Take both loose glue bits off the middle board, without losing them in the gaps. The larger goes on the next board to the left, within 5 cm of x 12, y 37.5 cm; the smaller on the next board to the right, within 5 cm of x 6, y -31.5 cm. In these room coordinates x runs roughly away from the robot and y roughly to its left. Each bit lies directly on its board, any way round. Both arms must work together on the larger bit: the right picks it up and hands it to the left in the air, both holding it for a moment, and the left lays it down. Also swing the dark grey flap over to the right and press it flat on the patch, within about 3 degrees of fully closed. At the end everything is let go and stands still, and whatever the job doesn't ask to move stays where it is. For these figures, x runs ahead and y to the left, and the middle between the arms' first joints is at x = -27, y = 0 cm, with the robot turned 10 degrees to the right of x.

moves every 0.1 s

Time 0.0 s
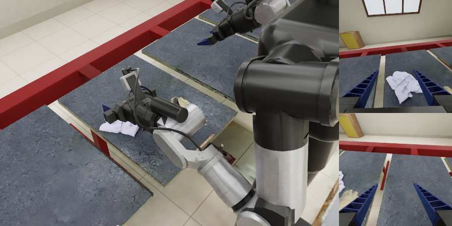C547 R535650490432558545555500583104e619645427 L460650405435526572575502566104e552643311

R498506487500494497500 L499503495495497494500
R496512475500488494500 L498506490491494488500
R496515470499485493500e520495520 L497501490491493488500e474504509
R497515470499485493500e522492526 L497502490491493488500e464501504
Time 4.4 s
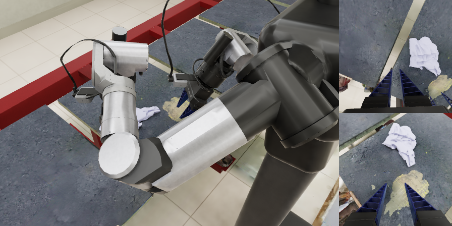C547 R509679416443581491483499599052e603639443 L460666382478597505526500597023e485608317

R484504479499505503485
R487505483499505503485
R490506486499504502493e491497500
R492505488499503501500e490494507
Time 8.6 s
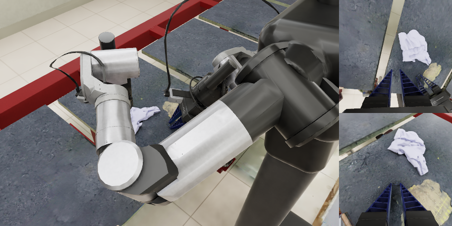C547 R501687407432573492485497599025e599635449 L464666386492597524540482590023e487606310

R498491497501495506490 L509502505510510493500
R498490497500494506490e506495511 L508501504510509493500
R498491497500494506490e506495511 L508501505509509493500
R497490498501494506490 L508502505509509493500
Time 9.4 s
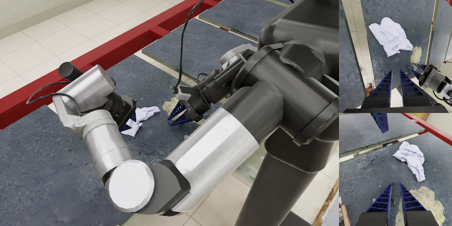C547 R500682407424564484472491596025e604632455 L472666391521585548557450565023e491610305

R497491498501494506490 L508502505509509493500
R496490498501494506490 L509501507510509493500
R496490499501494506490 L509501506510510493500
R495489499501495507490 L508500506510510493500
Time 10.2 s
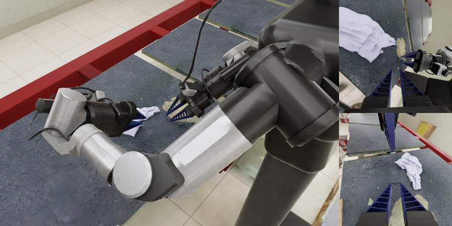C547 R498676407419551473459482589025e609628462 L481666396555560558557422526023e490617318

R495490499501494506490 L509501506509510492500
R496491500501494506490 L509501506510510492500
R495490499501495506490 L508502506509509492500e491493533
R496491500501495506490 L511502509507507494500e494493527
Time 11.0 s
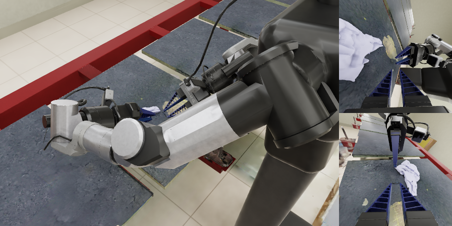C547 R497673408417543465452474584025e610625465 L488668402573541555548413501023e488616336

R498496497 L510505506
R498496497 L508504504e500500493
R497495497 L507504503e499498494
R498497498 L505505500
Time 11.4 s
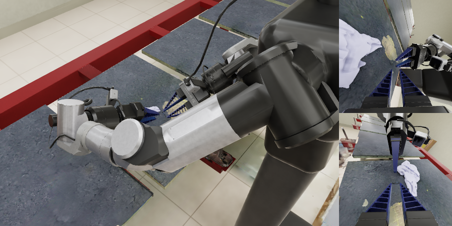C547 R497672408417542465452474584025e610625465 L491669404573541555548412501023e488617334

R499497499 L505502502
L505503502
L506503502
L505503502
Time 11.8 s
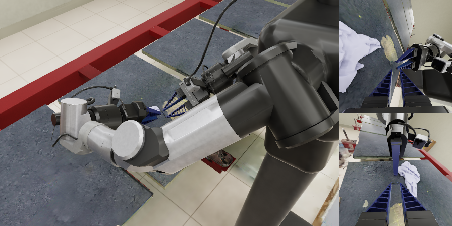C547 R496672407416542465452474584025e610625465 L493670405573541555548413501023e489618334

L503502500
L502501500
hold
hold
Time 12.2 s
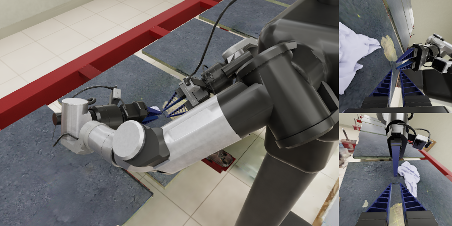C547 R496672408416542465452474584025e610625465 L493670405573541555548412501023e489618334

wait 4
L503502502
L506503505
L507503505
L506503504
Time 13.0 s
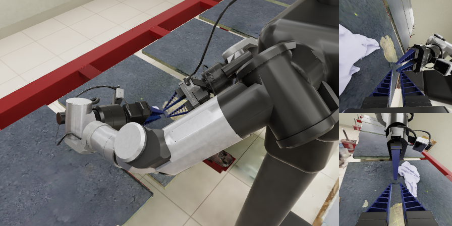C547 R496672408416542465452474584025e610625465 L495671407573541555548412501023e490619333

L505503503
L505502503
L506503504
L505503504
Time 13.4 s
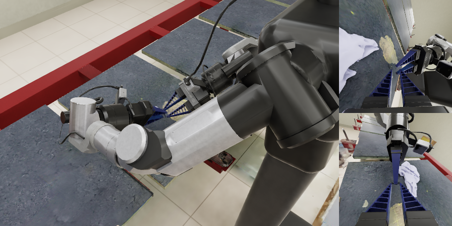C547 R496672408416542465452474584025e610625465 L497672408573541555548412501023e490620333

L503501502500500500494e498497497
L501500500500500500494e497496497
hold
hold
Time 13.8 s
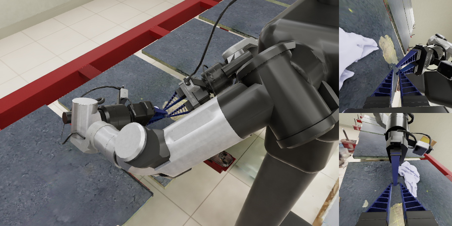C547 R496672408416542465452474584025e610625465 L498673408573541555548412501017e490619333

hold
hold
L499500500500500500492
L499500500500500500492
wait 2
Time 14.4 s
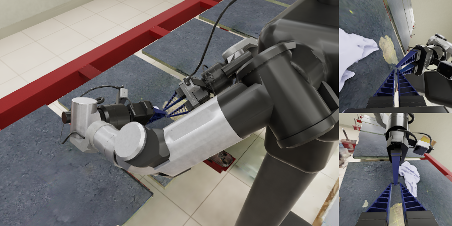C547 R496672408416542465452474584025e610625465 L498673409573541555548412501010e490619333

hold
hold
L500500500500500500490
L500500500500500500490
hold
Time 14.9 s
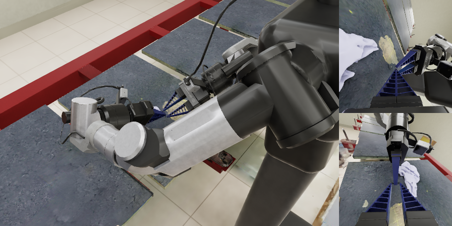C547 R496672408416542465452474584025e610625465 L498672409573540555548412501001e490619333

hold
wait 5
R500500500500500500516
R500500500500500500516
R500500500500500500511
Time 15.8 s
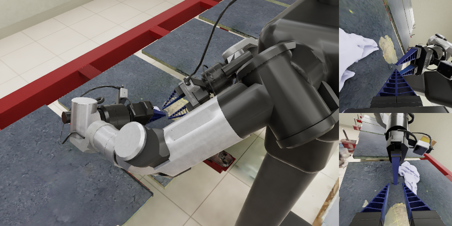C547 R496672408416542465452474584040e610625465 L498673408573541555548412501001e490619333

hold
hold
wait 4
R505501506500502497500 L490494491
R510502513499504495500 L479488482499499501500
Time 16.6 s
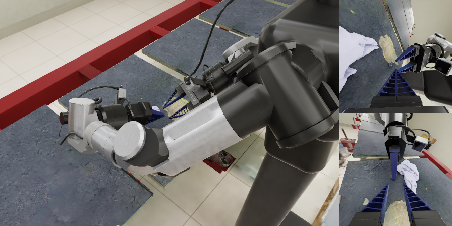C547 R498672409417544466453476585041e611624466 L495671406573541555548412501001e489618332

R511501515499504496500 L473486479
R507502513499506494500 L476492477497496503500
R503502510498508492500 L477499474495492505500
R500500507498508492500 L480501471494492506500
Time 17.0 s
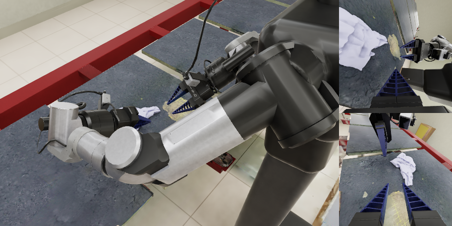C547 R501674415419552474459482590041e611623468 L485669396566548558553416510001e487613323

R500500507499508492494 L482502471494493506500
R499500508499508492494 L481502471494493506500
R499500508498508492500 L481503470494492505500
R499500508498508492500 L480502470494492505500
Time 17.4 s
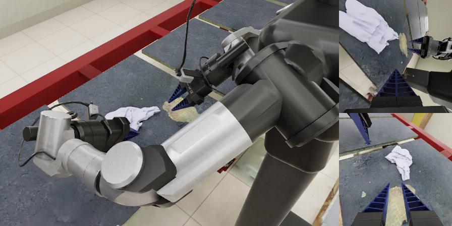C547 R501674419424562483469489594035e607622467 L476670384554559560558422523001e488608311

R499501508499508492500 L480503470494492506500
R498501509499508492500 L480502471494492506500
R499501509498508492500 L481502470493492505500
R499501510499509492500 L480502470494492506500
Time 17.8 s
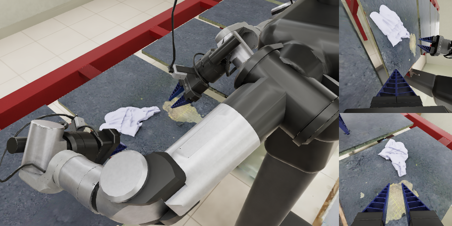C547 R501675423430571490480494598035e601621466 L467671372541568560561430537001e490602301

R499502510499509492500 L480503471494493506500
R498501509498508492493 L480504470493492506500
R499502510498508492493 L480504470493492506500
R499501510499508492500e486501493 L482504471494492505500
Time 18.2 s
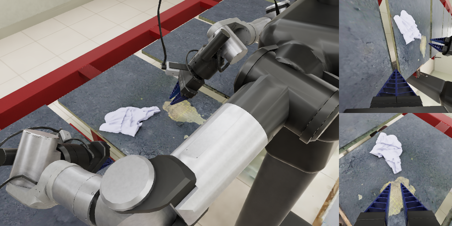C547 R501676427439579497492498600029e595620465 L458672359528577557562440550001e492597294

R499502511499510490500e483500491 L482509473495493505500
R499502512498512489500 L483515474495495504500
R498501509499508493500 L489512482497497502500
R499502509499507493500 L494519489
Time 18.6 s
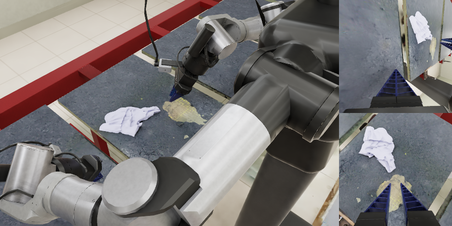C547 R501677432450587503505500600029e588619462 L452677351521581555562446557001e493596293

R501503511498509491500 L495526491
R498501510499508493500 L498522493
R499502510499509491493 L498513497
R500503512498512488493 L499510499
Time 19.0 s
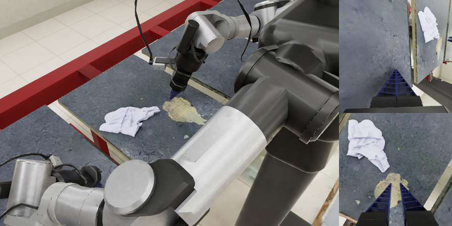C547 R502678436464593506519501598024e581617459 L451685349520581555561446557001e492602296

R499505513498512489495 L500506500
R500507511498510490500
R500505506499506494500
R499506503
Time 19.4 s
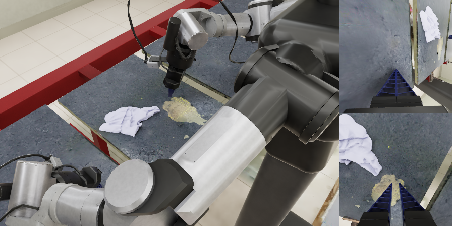C547 R501680440475596508530500595021e575614456 L451686349520581555561446557001e492602297

R500508500e499495503
R501508500e499495504
R501506503
R501506501
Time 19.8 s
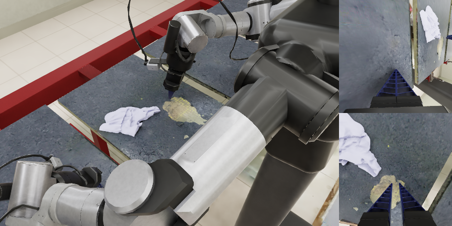C547 R501683440475596508530500595021e575613457 L451686349521581555561446557001e492602297

R501507500
R501507500
R501506499
R501503499
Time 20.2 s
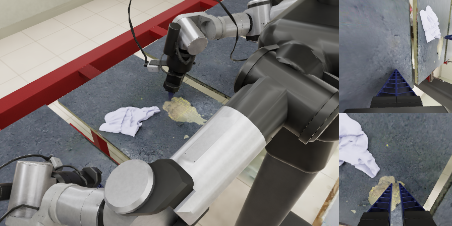C547 R502684440475596508530500595021e575613457 L451686349521581555561446557001e492602297

R501502499e499497502
hold
hold
hold
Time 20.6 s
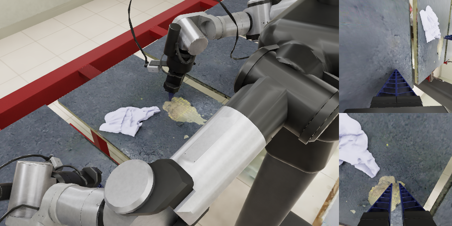C547 R502685440475596508530500595021e575613457 L451686349521581555561446557001e492602297

hold
hold
R500503500 L500500500500500500514
R500505501 L500500500500500500512
R500506501 L500500500500500500507
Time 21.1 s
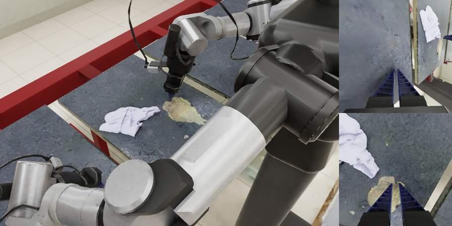C547 R502686440475597508530500595021e575613457 L451686349521581555561446557011e492602297

R501506501
R501505501
R500505501
R500505500
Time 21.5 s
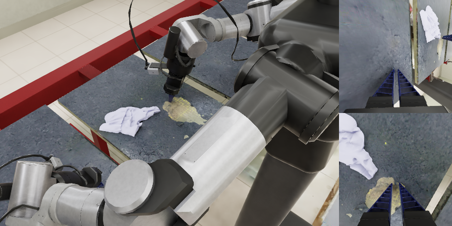C547 R502688440475597508530500595021e576614457 L451686349521581555561446557012e492602297

R500503499
hold
hold
hold
R500501500500500500480
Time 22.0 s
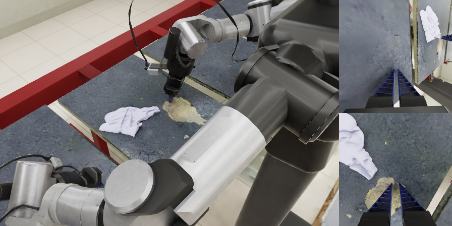C547 R502688440475596508530500595014e576614456 L451686349521581555561446557012e492602297

R500501500500500500480
R501501500500500500493
R501501500500500500495
R501501500500500500495
R501501500500500500495
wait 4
R503486502 L500487494
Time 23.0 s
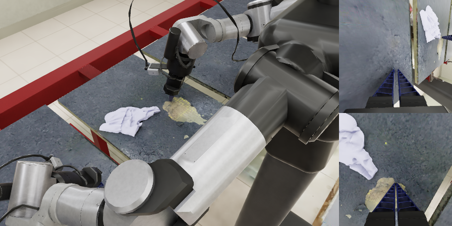C547 R502688440475597508530500595006e576614457 L452685349521581555561445557012e493602296

R506470504 L500474488
R511473514 L510480500502504506500
R519486521 L523493516505508510500
R519495518 L525498516504508507500
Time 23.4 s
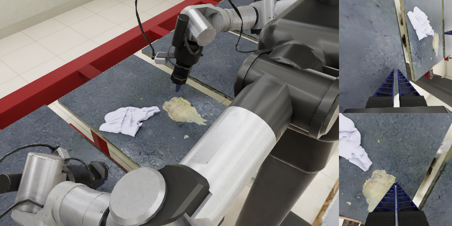C547 R509680446475597508530500595006e582612464 L456679350517580557569449551012e497595288

R516496515 L522498516503507507500
R519497518 L524498521504508509500
R520497519 L526498520504508508500
R519497518 L526498520504507508500
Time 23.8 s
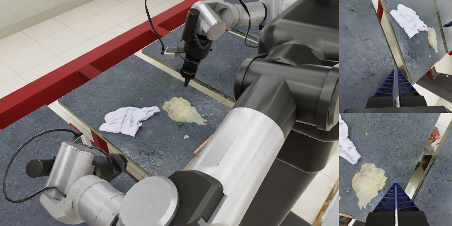C547 R517680453475597508530500595006e591611469 L466679359513579560580456540012e501593283

R520497520 L527498522504508509500e512501490
R519498519 L527498521504508507500e511504492
R519498518 L526497523505507508500
R520497519 L526498523505507509500
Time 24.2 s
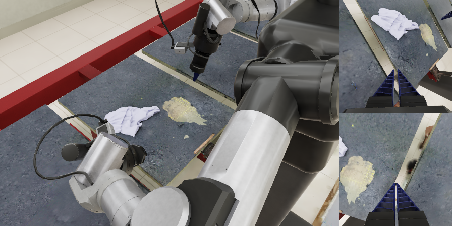C547 R526680461475597508530500595006e601610474 L476678368509577563589465529012e505593280

R519497519 L527498521504507507500
R519497519 L527498521504507507495
R520497520 L529498523504508508495
R519497519 L528499521504508507500
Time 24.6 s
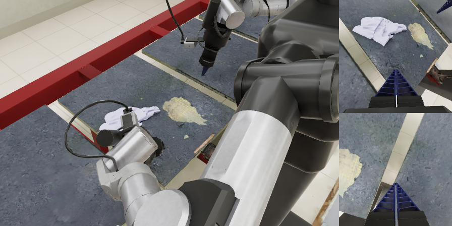C547 R535679469475597508530500595006e611608478 L486678376507574566595476517004e506594279

R519498518 L527498522505508508500e505511500
R520498520 L527497524505508509500
R519497519 L527496523504507507500
R519499519 L526496523505507507500
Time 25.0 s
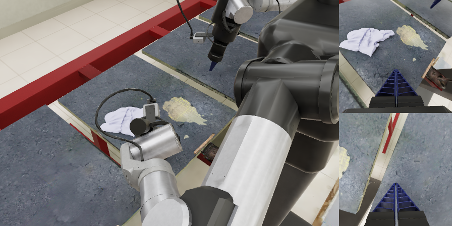C547 R544679477475597508530500595006e620605480 L496677385505571570599488505004e509600279

R520501520 L528498524505508508500
R518502519e519498499 L526498522504507507500
R511508514e512505497 L521501521504505505496
R507514511 L517505519503504504500
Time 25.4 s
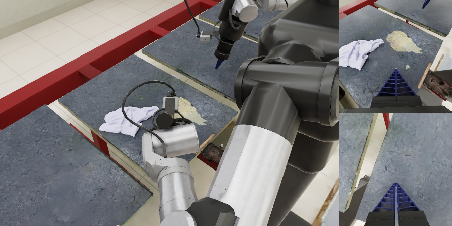C547 R550682483475597508530500595006e627604479 L505678394504568573600498496000e513610281

R505514508 L514506517502503503500
R502509505 L508503511
R500504502 L504504508
R499502501 L502507507
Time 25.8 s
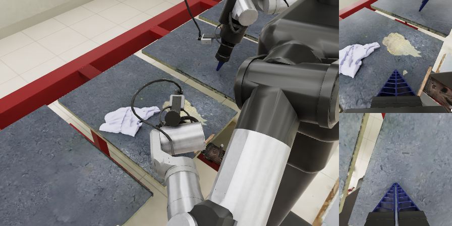C547 R551686485475597508530500595006e629605478 L508680399504567574600500494000e515616284

R499502501 L502507507
R499501501 L501506505
R498500501 L501505504
R498500501 L501504504
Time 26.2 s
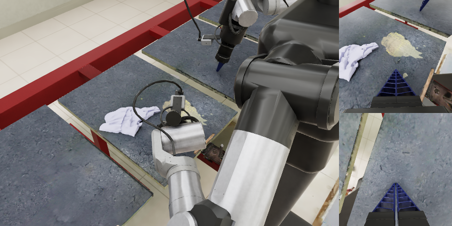C547 R552687485475597508530500595006e629606478 L509683401504567574600500494000e516620287

R498500501 L501504504
R498500501 L501504504
R499500501 L501504503
L500502502
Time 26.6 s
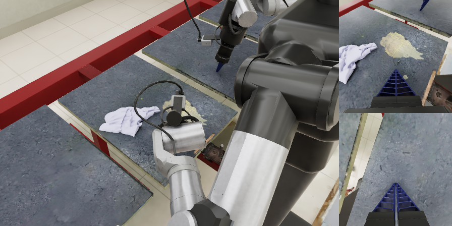C547 R551687485475597508530500595006e628606478 L509684402504567574600500494000e516621288

hold
R498499501
R498499501
hold
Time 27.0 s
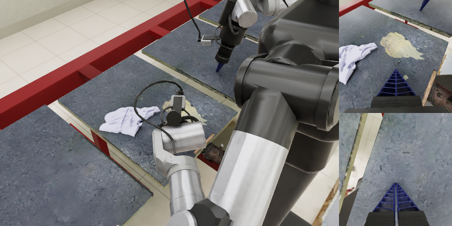C547 R551687485475596508530500595006e628606478 L509684402504567574600500494000e516622288

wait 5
R500500500500500500519 L501504503
R500500500500500500519 L501509506
R500500500500500500512 L501508508
L501504510
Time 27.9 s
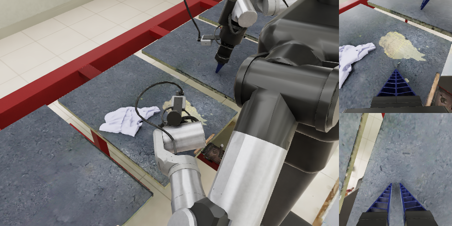C547 R551687485475596508530500595024e628606478 L509687405504567574600500494000e517624291

L502500511
L502498510
R500489500500500500512 L502496510
R500478500500500499512 L502495510
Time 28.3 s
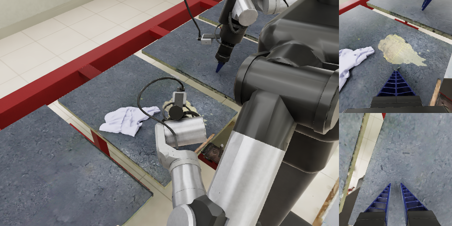C547 R551684485476597508530500595032e628605479 L510686409504567574600500494000e517628294

R499473501500500500519 L503495511
R499475501500500501513 L503495512
R500485501500500500506 L502496509
R500488500500500500513 L501498507
